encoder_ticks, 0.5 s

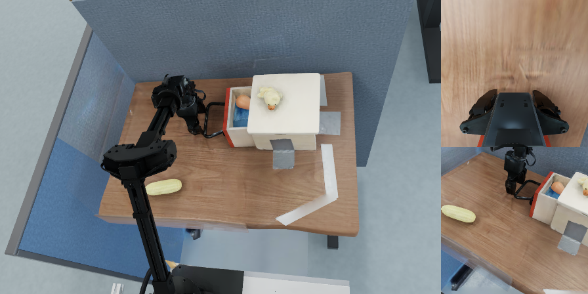R joints 9 40 -16 2 63 -88, 418 63 35, -1 1 -100, 99 10 0, 56. Camera 12 -249 767, 40 29 -87, 17 -96 -24
2154,2506,1870,2067,2770,1052,56

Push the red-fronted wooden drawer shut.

2020,2515,1841,2072,2786,943,56
